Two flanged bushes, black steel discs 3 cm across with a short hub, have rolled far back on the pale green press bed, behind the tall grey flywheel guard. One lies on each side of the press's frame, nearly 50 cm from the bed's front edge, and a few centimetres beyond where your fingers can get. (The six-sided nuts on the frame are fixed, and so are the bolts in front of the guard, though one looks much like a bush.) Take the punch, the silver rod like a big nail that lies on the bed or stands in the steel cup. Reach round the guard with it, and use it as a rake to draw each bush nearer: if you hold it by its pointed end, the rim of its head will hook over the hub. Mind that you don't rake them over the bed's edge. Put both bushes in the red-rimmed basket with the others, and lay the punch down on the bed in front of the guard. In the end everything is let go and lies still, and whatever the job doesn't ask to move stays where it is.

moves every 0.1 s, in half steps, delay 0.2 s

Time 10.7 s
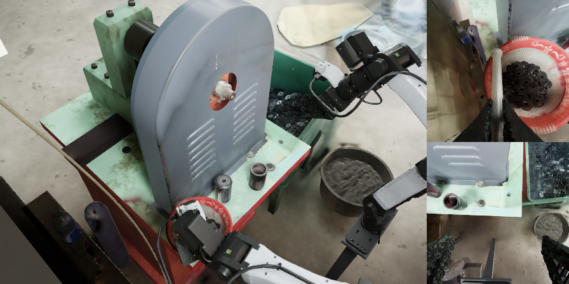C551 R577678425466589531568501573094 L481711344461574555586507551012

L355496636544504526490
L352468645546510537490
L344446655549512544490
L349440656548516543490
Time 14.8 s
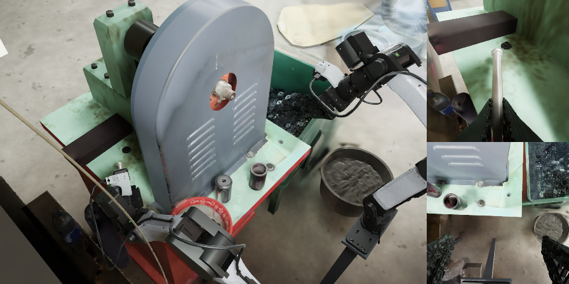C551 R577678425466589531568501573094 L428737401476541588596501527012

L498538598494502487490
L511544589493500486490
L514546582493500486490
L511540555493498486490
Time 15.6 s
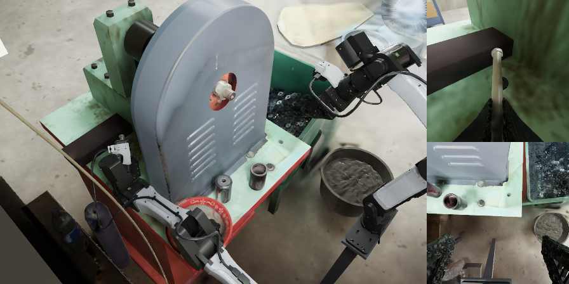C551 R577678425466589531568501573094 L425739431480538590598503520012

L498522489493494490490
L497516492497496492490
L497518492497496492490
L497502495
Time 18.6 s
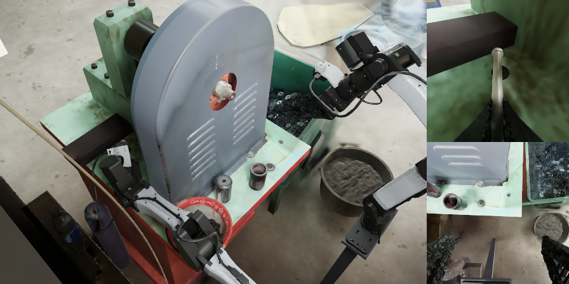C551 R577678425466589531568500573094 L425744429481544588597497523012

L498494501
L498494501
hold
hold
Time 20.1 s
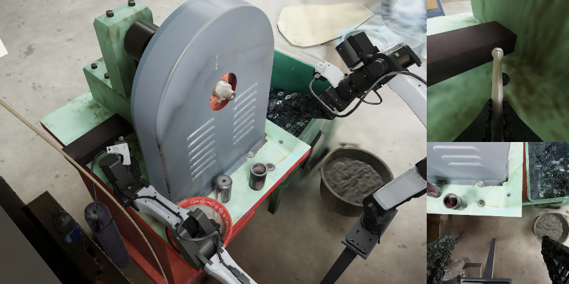C551 R577678425466589531568500573094 L425741430479541589597498523012

L503514501
L503512501
L503512501
L503512501
L503512501
L503512501
L503510501
L503510501
L502510499
L503510501
L502510499
L502510499
L503508501
L503508501
L502508499
L502508499
L503508501
L504512499
L507514500
L507514500
L504496502
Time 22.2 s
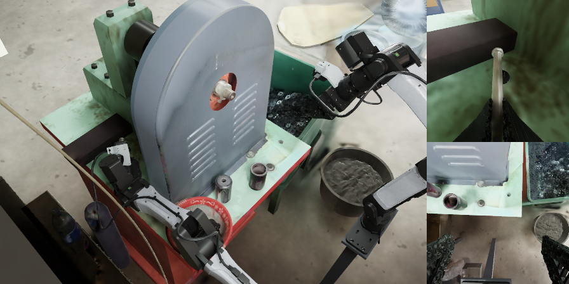C551 R577678425466589531568500573094 L425743429480543588597498523012

L499474506506500506490
L499474506506500506490
L499472506505500504490
L501472504
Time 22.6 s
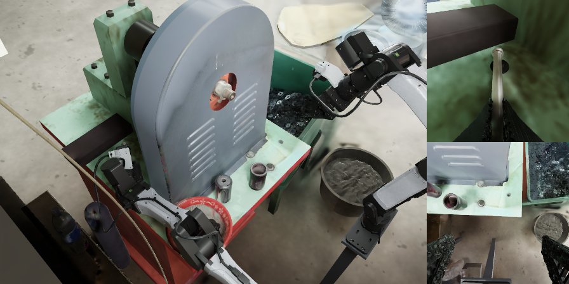C551 R577678425466589531568500573094 L426747429480544587597496524012

L501474504
L499474503
L499474503
L499474503
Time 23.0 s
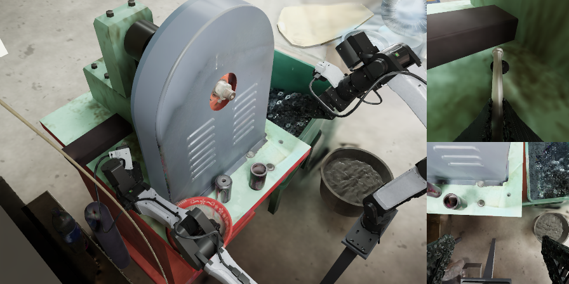C551 R577678425466589531568500573094 L426747429480544588597497523012

L498476501
L497480499
L497488499
L497498499
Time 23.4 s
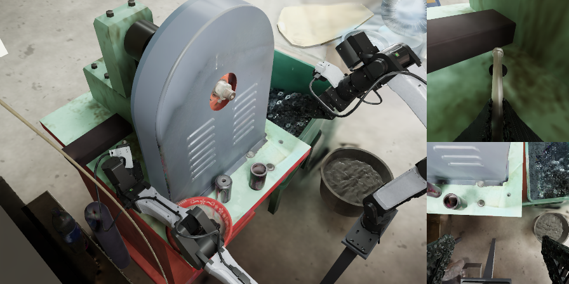C551 R577678425466589531568500573094 L426744430480543588597497523012

L497504499
L497506499
L497506499
L497506499
L497506499
L497504499
L497504499
L499506498
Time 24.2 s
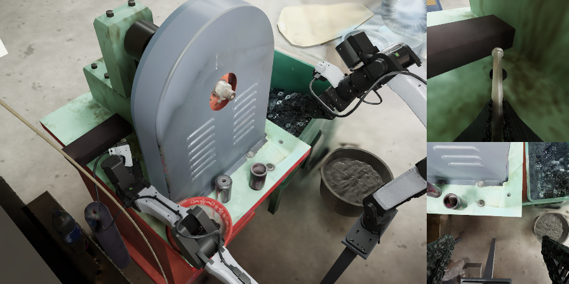C551 R577678425466589531568500573094 L426743430480542588597498523012

L501512497
L501516497
L501516497
L501526497
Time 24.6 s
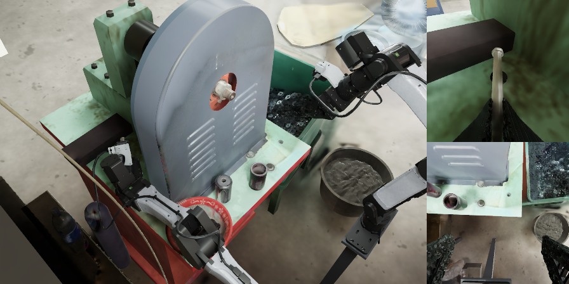C551 R577678425466589531568500573094 L426742430480541589597498523012

L501536497
L501544497
L499554496
L499554488
L499558481
L503554472492498496490
L503526472
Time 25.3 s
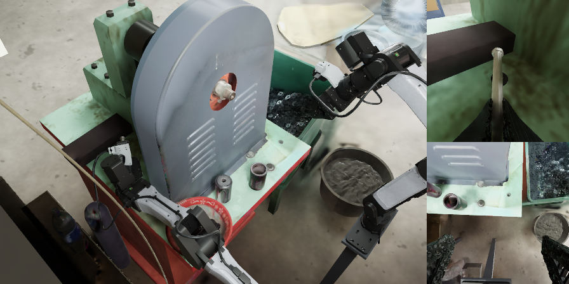C551 R577678425466589531568500573094 L426745430480542589597498523012

L503504464
L504502456492500498490
L503502450489500498490
L503502447489500498490
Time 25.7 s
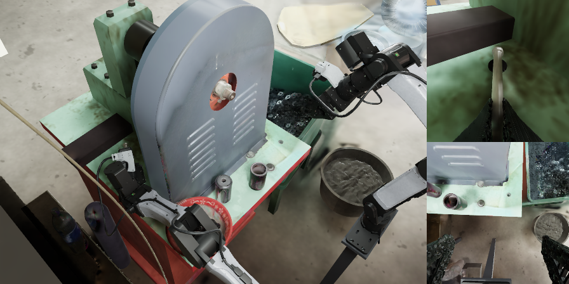C551 R577678425466589531568500573094 L428748428480542589597498523012

L507502445489500498490
L510504443489502498490
L511504445487502499490
L511506445487502499490
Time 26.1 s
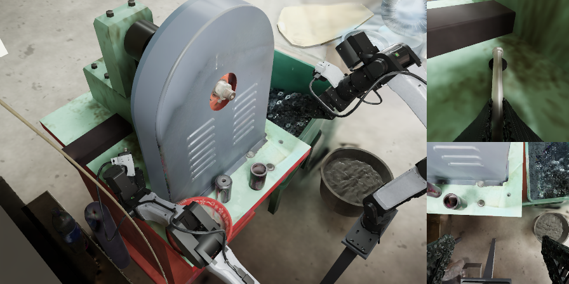C551 R577678425466589531568500573094 L429747421479545587597497524012

L513506443489502498490
L515508444491504497490
L516510441491504497490
L517510443493504497490
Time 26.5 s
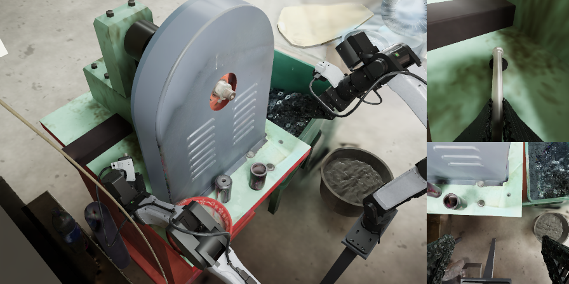C551 R577678425466589531568500573094 L430747415479548585597498525012

L520512443493504497490
L520512443496504498490
L519492453496504498490
L518470462496504498490
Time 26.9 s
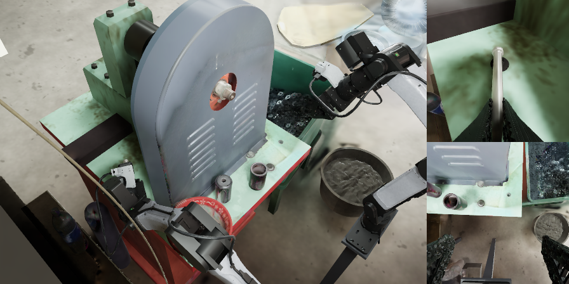C551 R577678425466589531568500573094 L431746409479549585597499525012

L502444470496504498490
L487418477496506498490
L475412481
L470410484501506502490
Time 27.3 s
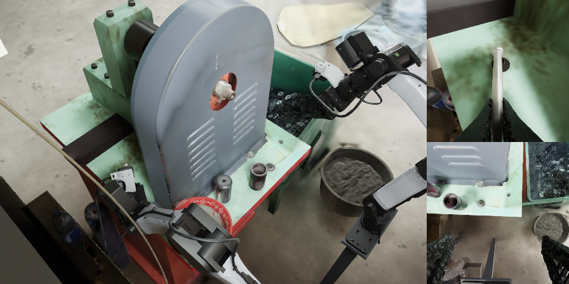C551 R577678425466589531568500573094 L431745405479551583597497525012

L486436486503506501490
L506468487501508497490
L515482490499508496490
L516480494499508498490
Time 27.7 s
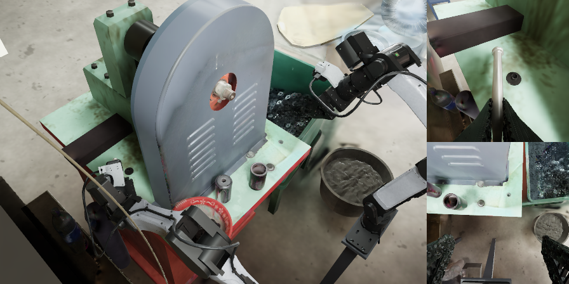C551 R577678425466589531568500573094 L425736403478551583596498527012

L512476497500508500490
L509474496501508502490
L508472497504508502490
L503470498504504502490
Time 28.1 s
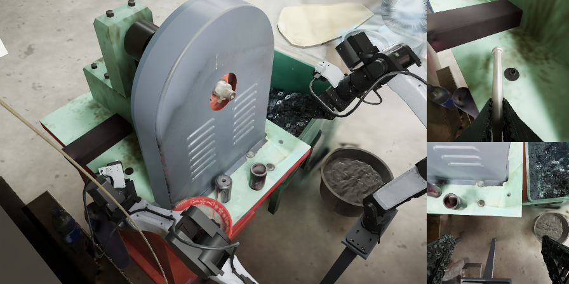C551 R577678425466589531568500573094 L426737403480552583597497526012

L499472498
L497482499
L497496499
L497506499
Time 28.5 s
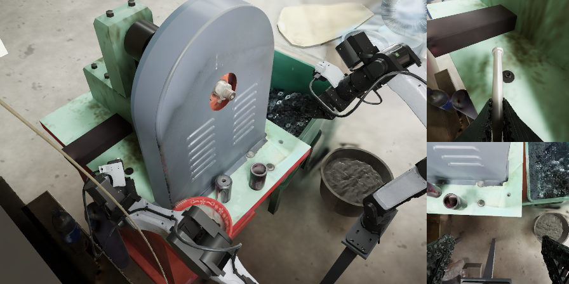C551 R577678425466589531568500573094 L427732403481551584597497523012

L499508498
L500508500
L498508501
L498506501
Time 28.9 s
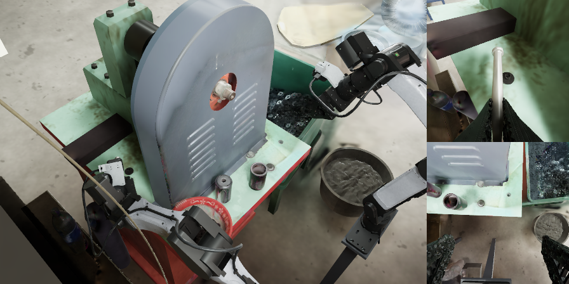C551 R577678425466589531568500573094 L427732402482550584597497523012

L498506501
L500508500
L500508500
L500508500
L500508500
L500508500
L500508500
L500508500
L500508500
L509494477500492500490
L518478452500484500490
L538460420500472500490
L539422404503462508490
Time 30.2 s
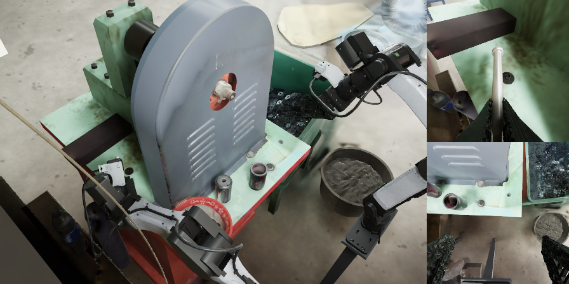C551 R577678425466589531568500573094 L428734401482551584597496524012

L544396396507456514490
L545392395509454518490
L561412390510458515490
L574436383508462512490
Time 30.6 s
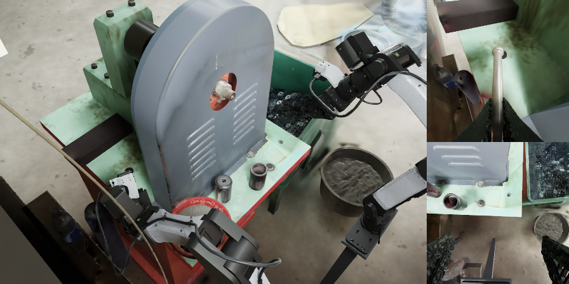C551 R577678425466589531568500573094 L441725384468554578591495540012

L590452379506470508490
L599458378504476509490
L613460388504482509490
L626466397503486508490
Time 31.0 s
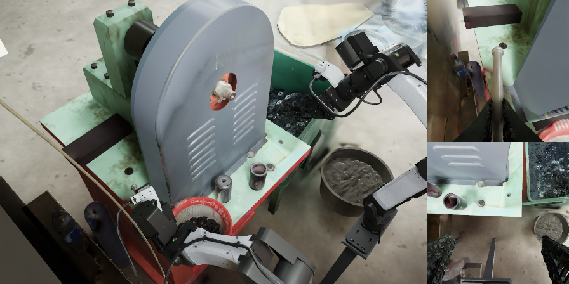C551 R577678425466589531568500573094 L458717365457552573585497553012

L645486437501490502490
L659508468498494497490
L660534523494498492490
L650550556492498488490
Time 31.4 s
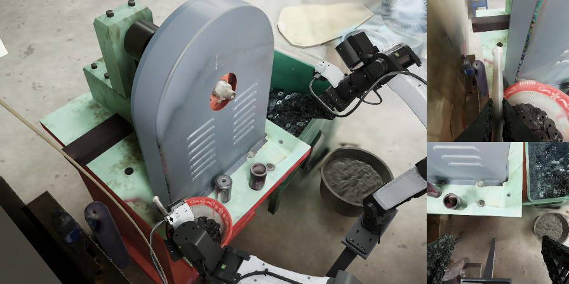C551 R577678425466589531568500573094 L480707353450545574583501555012

L627558574491494489490
L610558578490488492490
L593552582493482497490
L586540589498480501490
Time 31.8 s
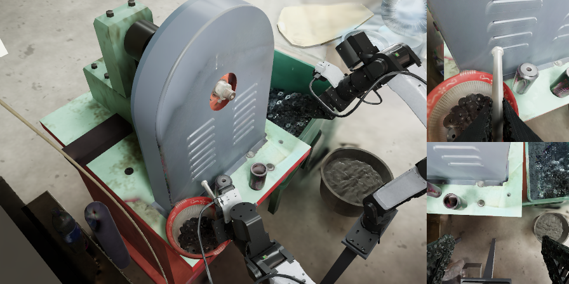C551 R577678425466589531568500573094 L506711367462548579590499544012

L569530596508474504490
L554520606519470507490
L517540594522460507490
L492564578522454507490
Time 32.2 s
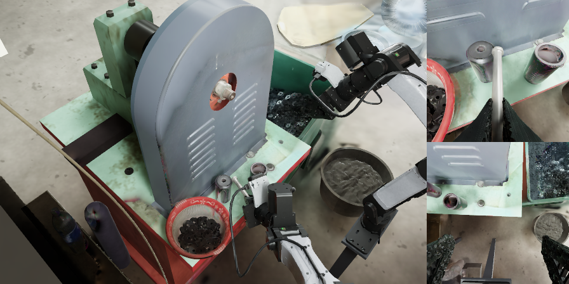C551 R577678425466589531568500573094 L528725383465558574591503542012

L470574556522452507490
L466572547523454506490
L473546535525464505490
L481526525525474505490
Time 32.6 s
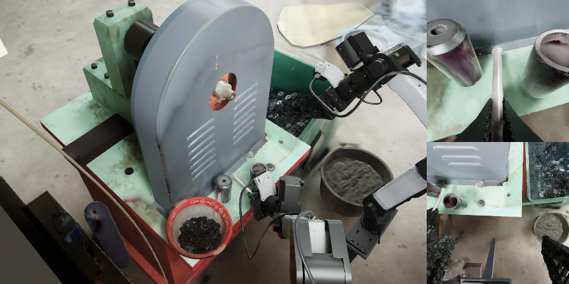C551 R577678425466589531568500573094 L528743392452558566583505556012

L487510516522482507490
L491512508516486506490
L492510503512488507490
L493506497508490504490
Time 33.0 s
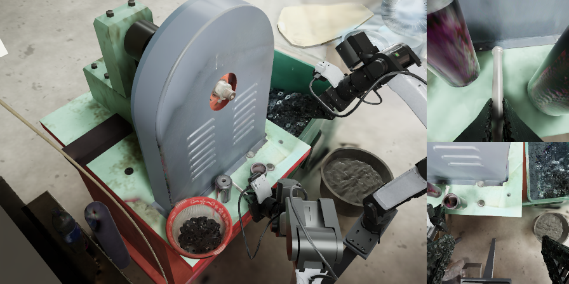C551 R577678425466589531568500573094 L526748395447552567579501562012

L496504493503492505490
L496504493503492505490
L494506492502492506490
L494506492502492506490
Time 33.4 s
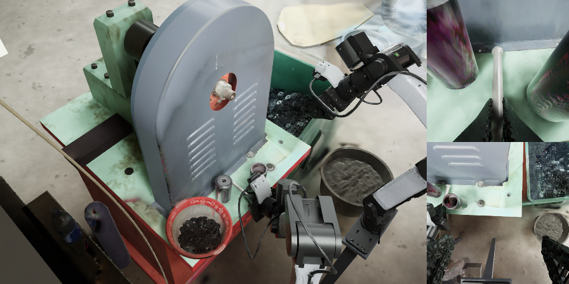C551 R577678425466589531568500573094 L526748396447551567578500562012

L494506492502492506490
L496504493501494504490
L496502493
L498502494
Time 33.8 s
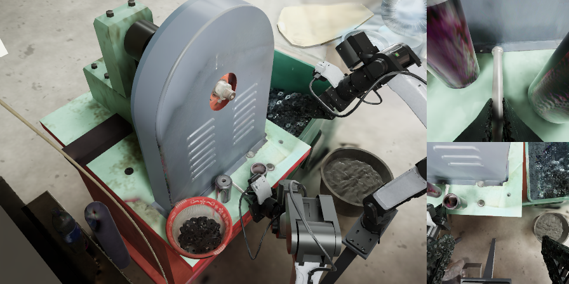C551 R577678425466589531568500573094 L526748396444549567577500564012

L499504496
L501506494
L502506496
L502506496
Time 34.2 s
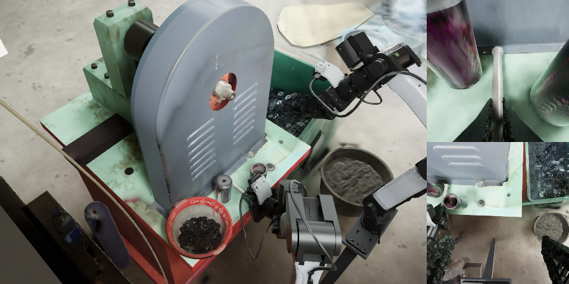C551 R577678425466589531568500573094 L525748396442548566576501566012

L502506496
L499506496
L499506496
L499504496
L501504497
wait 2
L500502500499502498514
L500502500499502498507
L500502500499502498521
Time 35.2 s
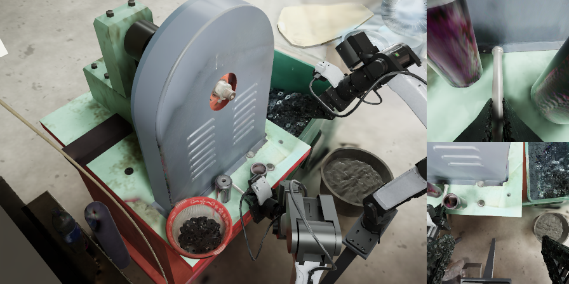C551 R577678425466589531568500573094 L526748395442548566576501565013

L500502500499502498513
L500500500499502498509
hold
L502474499
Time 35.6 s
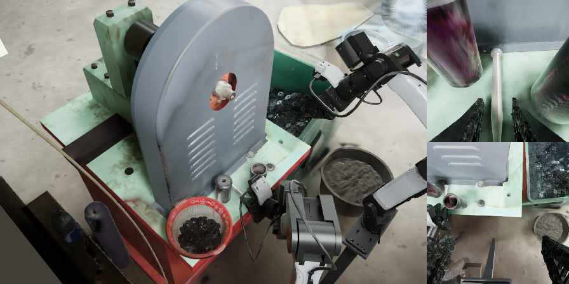C551 R577678425466589531568500573094 L526748395442548566576501565033

L501450497
L508400483500512500500
L513360469500524500500
L500352442498530501500
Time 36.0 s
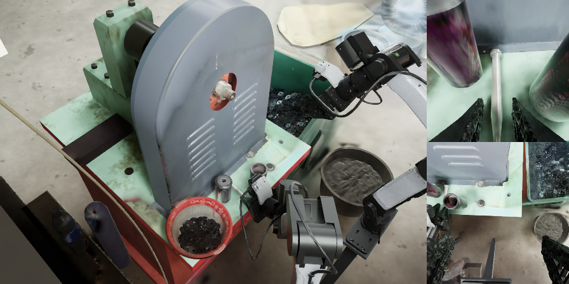C551 R577678425466589531568500573094 L526745395444549567576501564033

L483368420489532502500
L443424394482522505500
L418466381476516504500
L402500375475510502506
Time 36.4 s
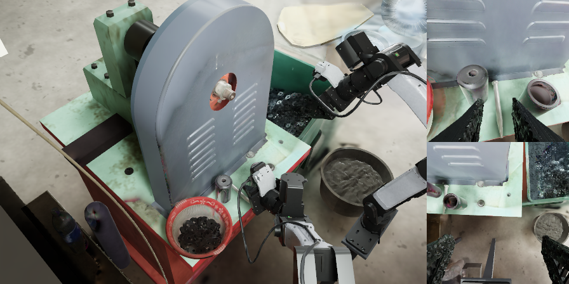C551 R577678425466589531568500573094 L522715386452542577583493555033

L400510379477508501506
L406504388483510499506
L410498394487512499500
L404498415490514499505
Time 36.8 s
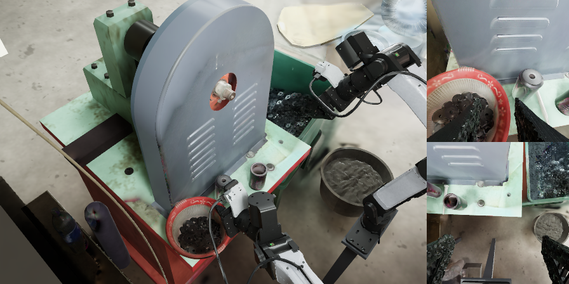C551 R577678425466589531568500573094 L500713364446546570578498562040

L399500435492518498500
L390502487497524499500
L379492531502526503500
L378480580507528510500
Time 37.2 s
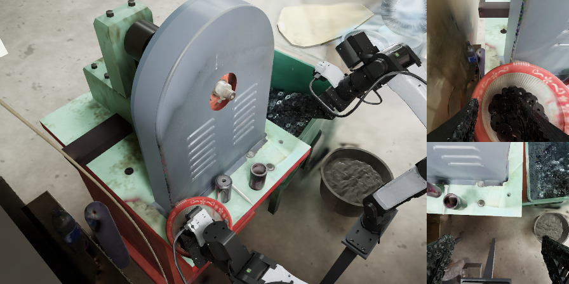C551 R577678425466589531568500573094 L479718347445554563574498567044

L375470605511526517500
R481520482506502506493 L374468618513522520500
R461540463512504511493 L375474619513518520500
R432568437522506522485 L380482616512518518500
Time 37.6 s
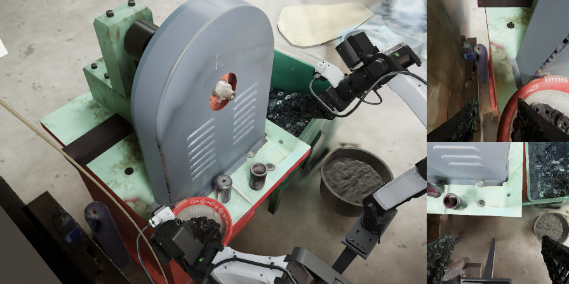C551 R577679425466589531568501573091 L459724359452557567579495561044

R409568433535514534488 L389486618511520517500
R393570437543522543482 L396490615509524513500
R385564450546528551487 L403494611508526512500
R381558462546536558482 L416504609506528508500
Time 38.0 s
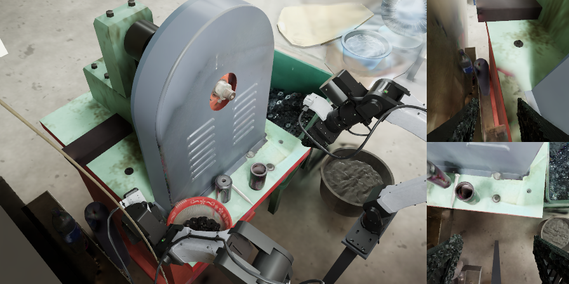C551 R566698406461586533561498579071 L439727374454553571582496556044

R380552465544538562488 L432518608502530503500
R384548474541538564487 L460532616500532500500
R388550481535536563493 L483540622498534497500
R404554497529532558494 L513542628498534497500
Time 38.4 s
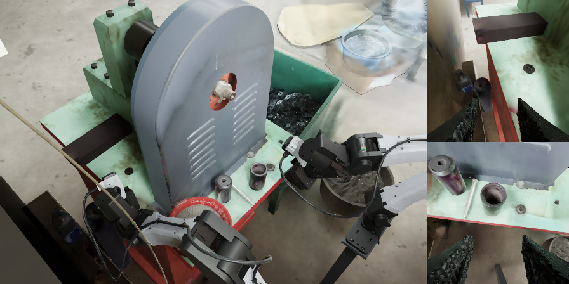C551 R552715394452573548563491577052 L424728388457549576587499550044

R411552504522528555500 L531542629497534495500
R421548512517522551500 L541540622497530495500
R427548510514518546500 L541538615497528495500
R442532510511514541500 L537534588497524495500
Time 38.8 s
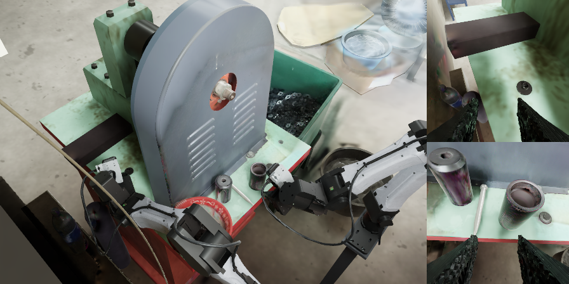C551 R539735391447558562571490570044 L422735410469548582593499536044

R451516506508510538500 L532530565497520495500
R467492505507508532500 L524524537495514496500
R479482504505508526500 L517516518497510495500
R491478504505506518500 L516510509498508497500
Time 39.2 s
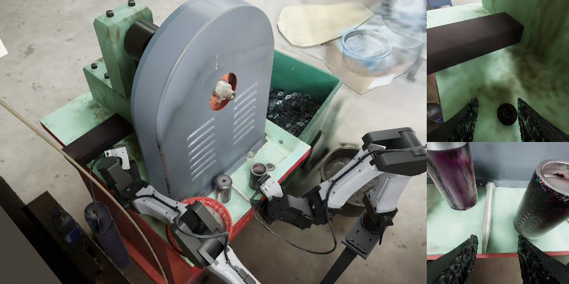C551 R533743392444551566574494567044 L425739421475548584596499529044

R498486504505506511500 L514506510499508498500
R501492504504506507500 L514504510499508498500
R503494505505506504500 L514504510499508498500
R505498504505504504500 L513504508499508498500
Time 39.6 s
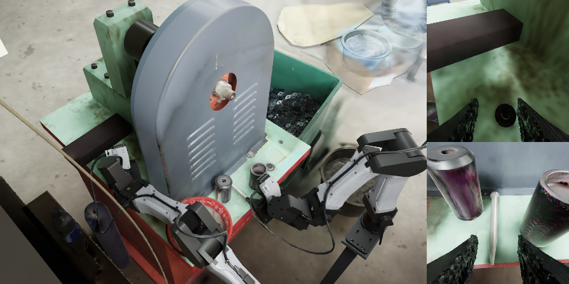C551 R530741392441546567575499566044 L425740422476550584596498528044

R504500502 L512506507499506498500
L509506506
L505502504
hold
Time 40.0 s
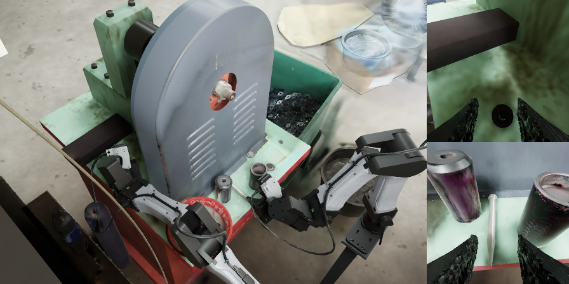C551 R531741392442544569576499565044 L427740422479550584597498526044

hold
L497496499
hold
L497498499
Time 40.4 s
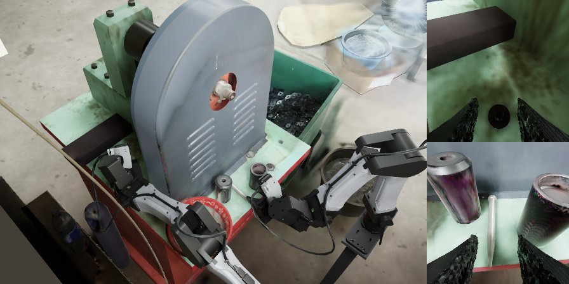C551 R531741392442543569576499565044 L427741423480550584597497525044

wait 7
L500502500501500502489
L504508499501500502489
L507514500501500502493
L507518500
L509514499501500502491
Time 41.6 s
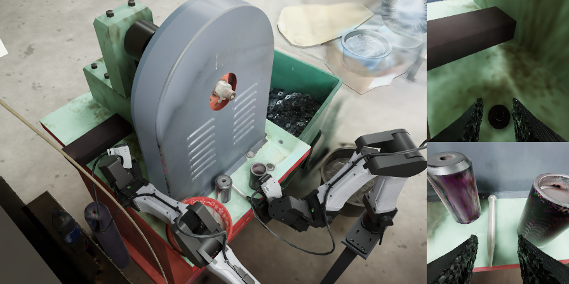C551 R531741392442543569576499565044 L427741423480550584597498525034

L508508502502500503492
L508512502
L507502503
L505498504
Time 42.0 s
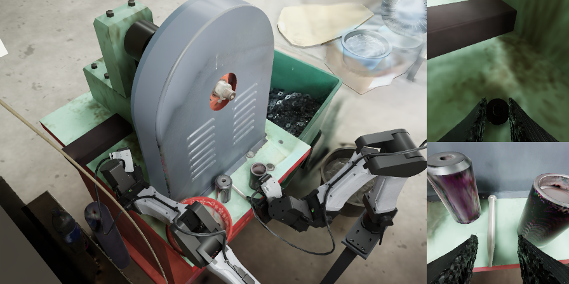C551 R531741392442543569576499565044 L428745422480551584597497525026

L504504502
L504508502
L504510502
L504516502
